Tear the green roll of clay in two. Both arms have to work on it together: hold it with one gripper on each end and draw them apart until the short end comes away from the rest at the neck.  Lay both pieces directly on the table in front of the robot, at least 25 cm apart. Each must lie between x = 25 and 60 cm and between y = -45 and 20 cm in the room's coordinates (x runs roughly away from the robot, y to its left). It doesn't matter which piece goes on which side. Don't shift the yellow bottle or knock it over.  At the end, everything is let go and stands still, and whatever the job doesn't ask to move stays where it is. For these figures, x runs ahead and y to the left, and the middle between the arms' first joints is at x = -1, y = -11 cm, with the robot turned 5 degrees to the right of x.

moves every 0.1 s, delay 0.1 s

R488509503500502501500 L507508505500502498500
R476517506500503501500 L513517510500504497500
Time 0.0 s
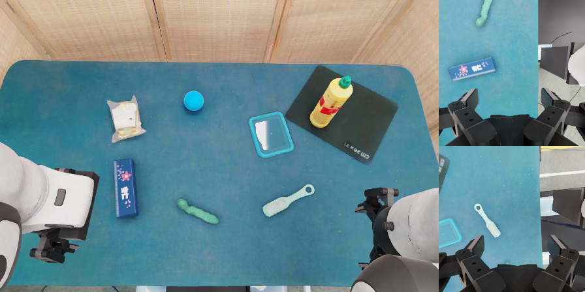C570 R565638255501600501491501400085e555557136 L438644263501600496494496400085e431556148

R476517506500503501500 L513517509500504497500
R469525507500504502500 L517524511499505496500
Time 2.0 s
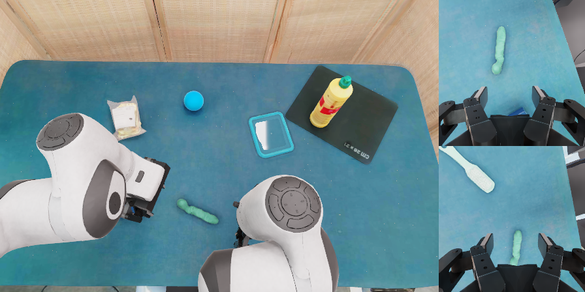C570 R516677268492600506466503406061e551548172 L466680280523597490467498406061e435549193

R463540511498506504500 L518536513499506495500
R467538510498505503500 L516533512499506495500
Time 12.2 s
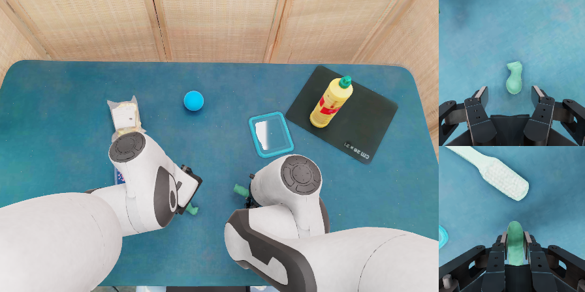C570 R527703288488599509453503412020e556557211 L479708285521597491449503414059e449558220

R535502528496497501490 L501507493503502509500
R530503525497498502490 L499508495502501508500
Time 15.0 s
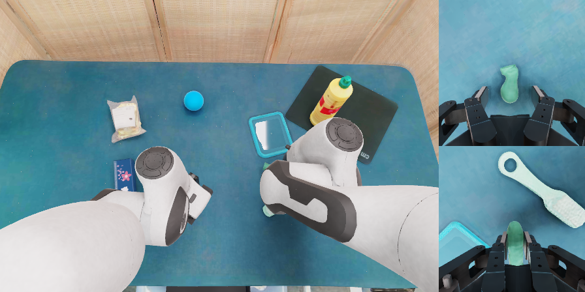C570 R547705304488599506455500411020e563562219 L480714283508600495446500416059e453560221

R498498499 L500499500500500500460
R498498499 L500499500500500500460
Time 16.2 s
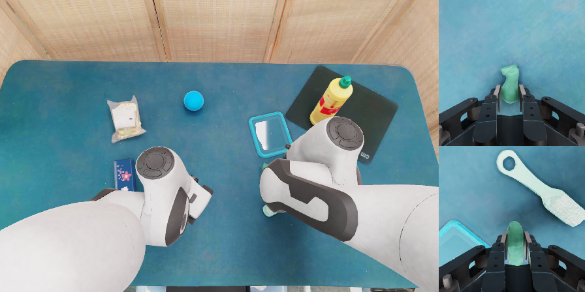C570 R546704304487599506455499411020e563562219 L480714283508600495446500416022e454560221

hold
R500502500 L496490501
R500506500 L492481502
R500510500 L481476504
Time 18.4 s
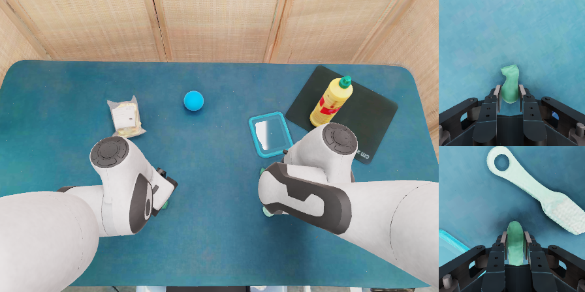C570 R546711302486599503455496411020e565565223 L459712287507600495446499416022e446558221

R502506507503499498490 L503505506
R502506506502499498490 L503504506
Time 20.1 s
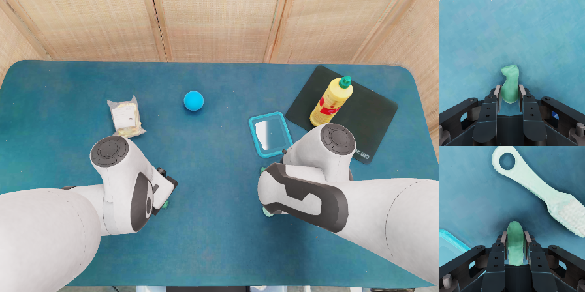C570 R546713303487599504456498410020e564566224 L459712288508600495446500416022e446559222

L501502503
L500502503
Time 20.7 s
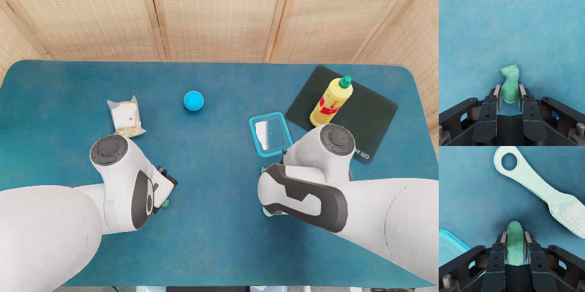C570 R546713303487599505456499410020e564566225 L459713288509599495446500416022e446560223

hold
hold
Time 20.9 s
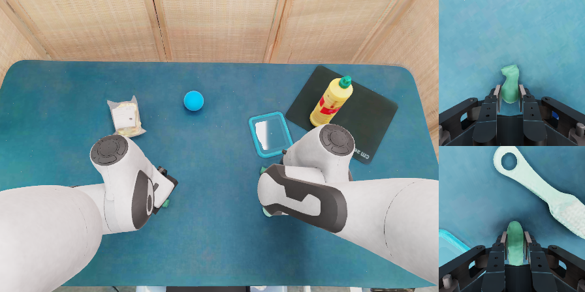C570 R546713303487599505456499410020e564567225 L459713288509599495446500416022e446560223

hold
R500499500500501500522 L500500500500500500520
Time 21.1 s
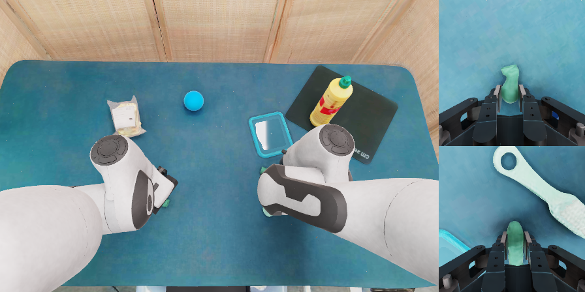C570 R546713303487599505456499410020e564567225 L459713288509599495446500416022e446560223

R500499500500501500522 L500500500500500500520
R500499500500500500522 L500500500500500500520
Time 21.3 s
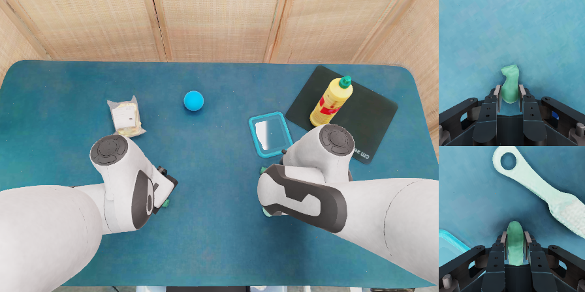C570 R546713304487599505455499410025e564567225 L459713288509599495446500416026e446560223

R500499500500500500514 L500500500500500500513
R500499500500500500505
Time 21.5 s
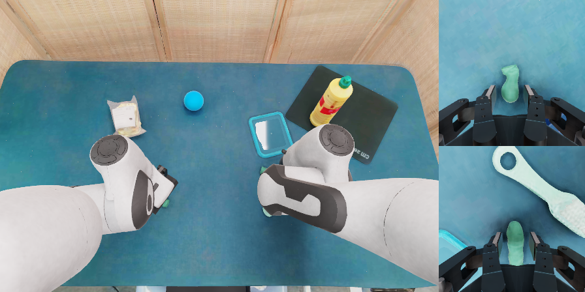C570 R546713304487599505455499411040e564567225 L459713289509599495446500416040e446560223

hold
hold
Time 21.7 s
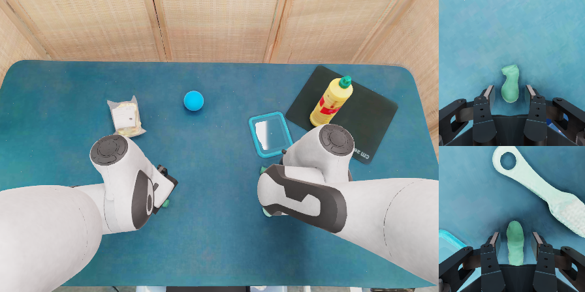C570 R546713304487599505455499411042e564567225 L459713289509599495446500416042e446560223

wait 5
R501487499500500500513 L500487500500500500513
R501475499500500500513 L499475500500500500513
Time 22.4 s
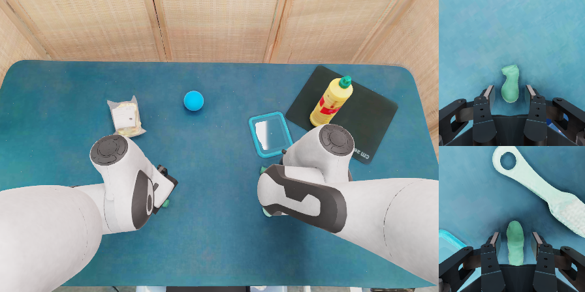C570 R546713304487599505455499411046e564566225 L459713289509599495446500416045e446560223

R502455498500500500527 L499455500500500500527
R502439496499500500518 L497438498499500501518
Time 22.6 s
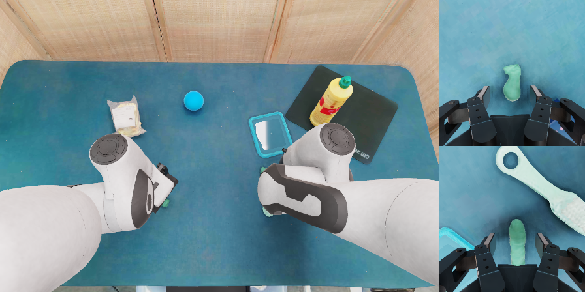C570 R547711305488599506455500411054e564565223 L459711290509600496445501416054e446559222

R502430492499500501530 L497428496499499501530
R501428490498500501522 L497424493499498501522
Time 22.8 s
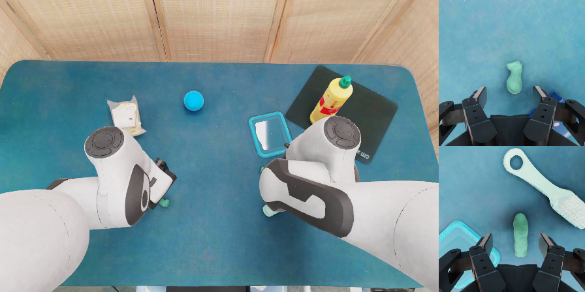C570 R547701306489599507455501411071e563561217 L459702291509600496445501417071e443555216

R501448487498500502514 L498444490499498501513
R501470485498499502506 L498465488498498501505
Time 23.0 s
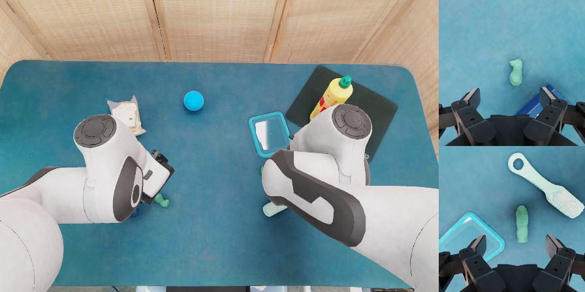C570 R547691307489599508455502411085e561558211 L459692292510599497445503417085e440552209

R500489485497499502500 L497485487498499502500
R499500485497498502500 L496497486497499502500
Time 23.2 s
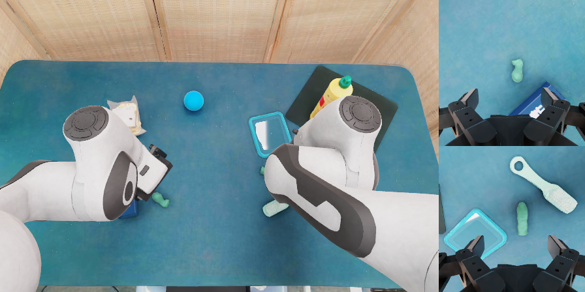C570 R548688307490599508454503411085e561556209 L460688292510599497445503417084e439551206

R499502486497498503500 L496500486497499503500
R499501488497498503500 L496499487497499502500
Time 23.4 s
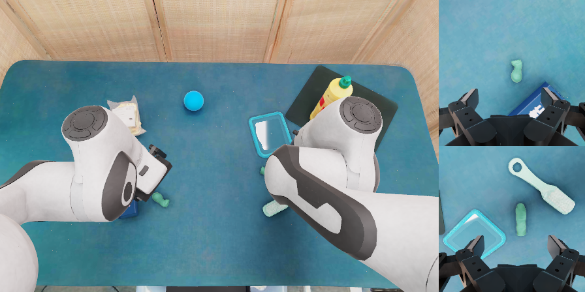C570 R548688306490599508454502411085e561556208 L459688292510599497445503417084e439551205

R499500490498498503500 L497498489497499502500
R499500490498498502500 L497498490498499502500
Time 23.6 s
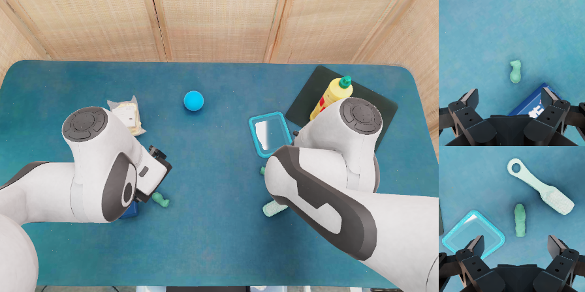C570 R548688306489599508454502411085e561556208 L459689291510599497445503417084e439551205

R498500490498498502500 L497498490498499502500
R498500490498499502500 L497498490498499502500
R498500490498499502500 L497498490498499502500
R498499490498499502500 L497498490498499502500
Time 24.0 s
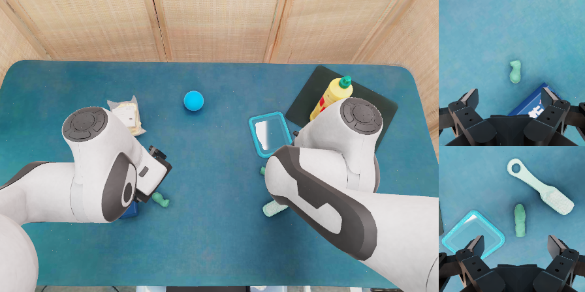C570 R548688305489599507454502411085e561556208 L459689291510599496445503417084e439551205

R498499491498499502500 L497497491498499502500
R498499491498499502500 L498496493
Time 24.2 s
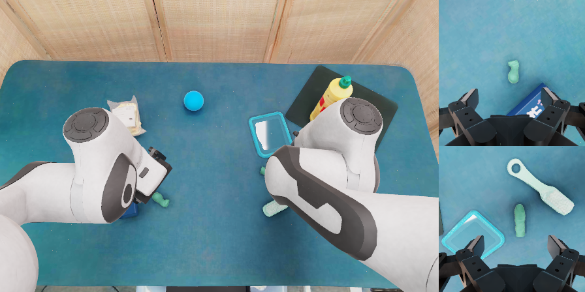C570 R548688305489599507454502411085e561556208 L459689290509599495445501416084e439551205

R498499491498499502500 L499496496
R498499491498499502500 L499496497
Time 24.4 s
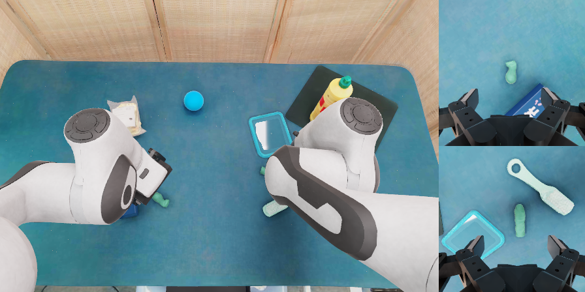C570 R548688305489599507454502411085e561556208 L459689290509599495445500416084e438551204

R498499491498499502500 L499497498
R499499491498499502500 L500497498
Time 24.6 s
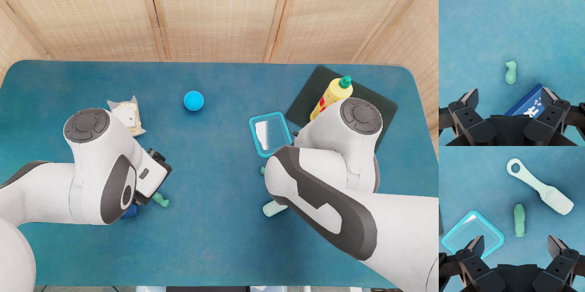C570 R548688305489599507454501411085e561556208 L459689289509599495446500416084e438551204

R500499493 L500498498
R501498495 L500498498
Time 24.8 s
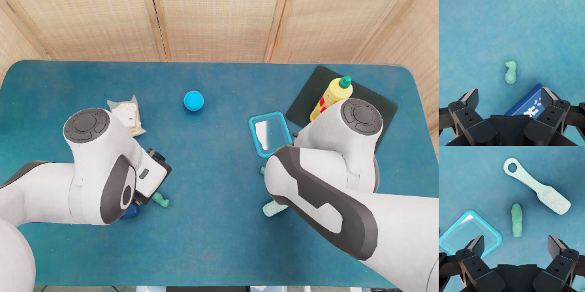C570 R547688304488599506454500411085e561556208 L459689289509599495446500416084e438551204

R501498496 L500498498
R500498497 L499497498
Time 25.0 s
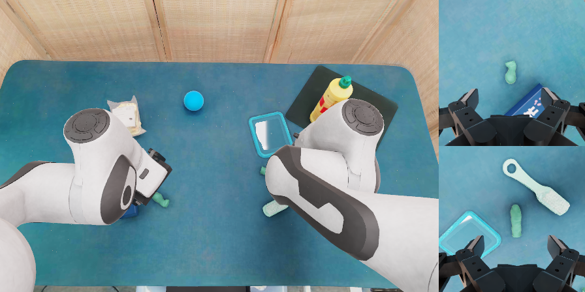C570 R547689304488599506455500411085e561556208 L459689289509599495446500416084e438551204

R500498497 L499497498
R500498497 L500497499
R501497498 L500498499
R501497498 L500498499
R501498498
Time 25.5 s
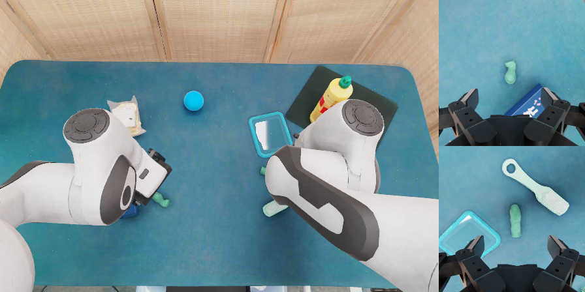C570 R547688304488599506455499411085e561556208 L459688289509599495446500416084e438551204

R500498498
R500499498
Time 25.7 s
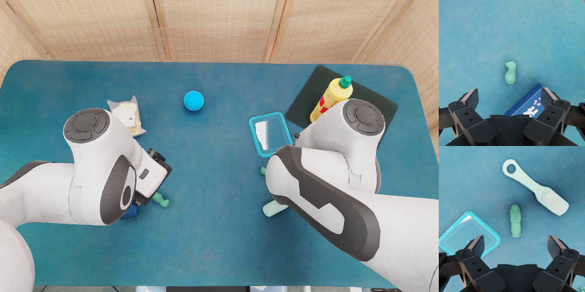C570 R547688304488599506455499411085e561555207 L459688289509599495446500416084e438551204

R500499498
hold
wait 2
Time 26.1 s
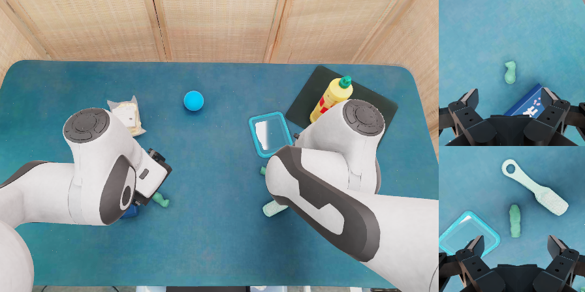C570 R547688303488599506455499411085e561555207 L459688289508599495446500416084e438551204

hold
hold
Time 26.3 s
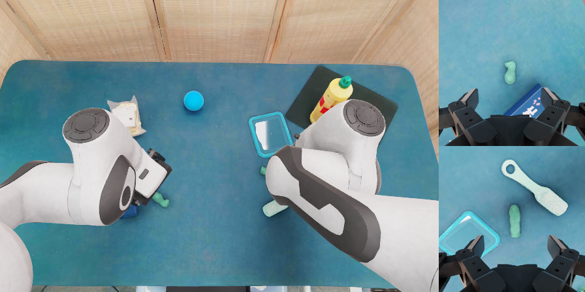C570 R547688303488599506455499411085e561555207 L459688289508599495446500416084e438551203

hold
hold
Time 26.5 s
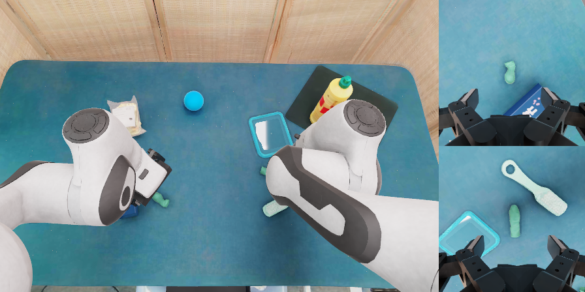C570 R547688303488599506455499411085e561555207 L459688289508599495446500416084e438551203

hold
hold
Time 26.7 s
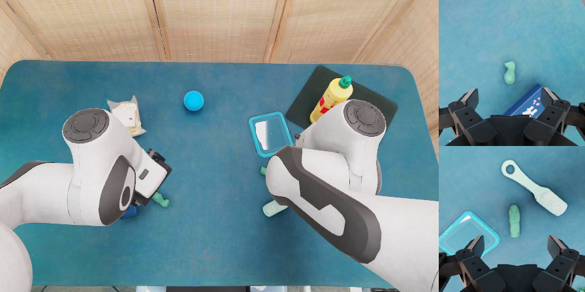C570 R547688303488599506455499411085e561555207 L459688289508599495446500416084e438551203

hold
hold
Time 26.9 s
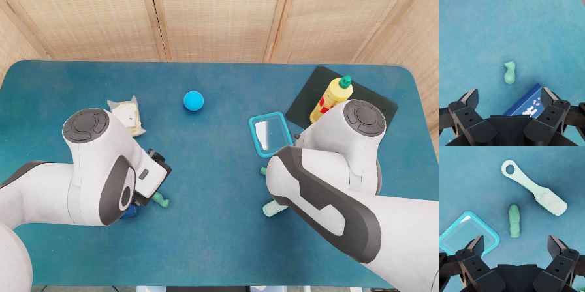C570 R547688303488599506455499411085e561555207 L459688289508599495446500416084e438551203

hold
hold
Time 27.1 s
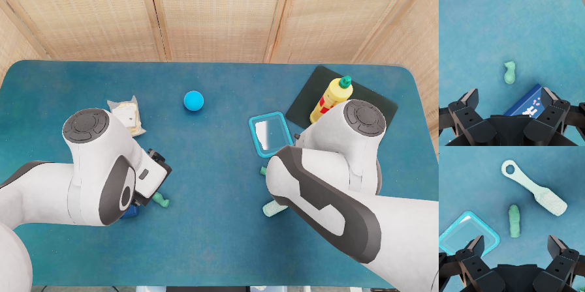C570 R547688303488599506455499411085e561555207 L459688289508599495446500416084e438551203

hold
hold
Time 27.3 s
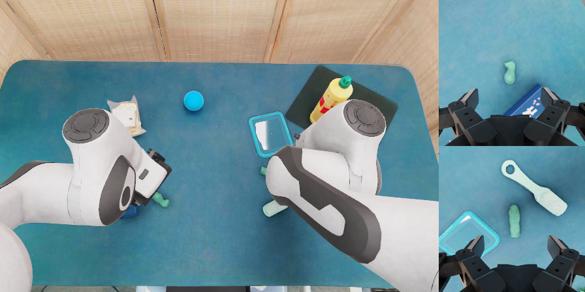C570 R547688303488599506455499411085e561555207 L459688289508599495446500416084e438551203

hold
hold
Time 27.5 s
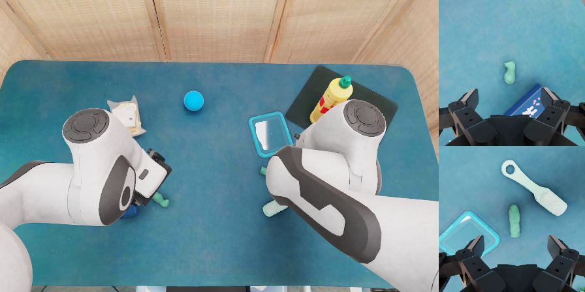C570 R547688303488599506455499411085e561555207 L459688289508599495446500416084e438551203

done
